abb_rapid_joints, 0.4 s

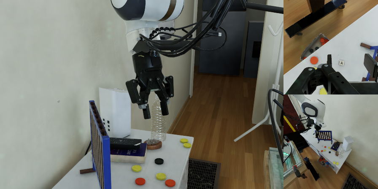R joints -8 4 -14 -140 10 124 4, 367 -118 256, -28 26 -92, 55 83 7, 58. Camera 164 537 524, 33 -89 -30, -94 -35 0
MoveAbsJ [-7.9,4.1,-14.3,-139.8,10.3,123.6,3.5], vmax, fine, tool0;
g_MoveTo 58.3;

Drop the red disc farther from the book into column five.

MoveAbsJ [-11.5,20.3,-14.9,-128.5,15.0,117.8,1.8], vmax, fine, tool0;
g_MoveTo 57.8;
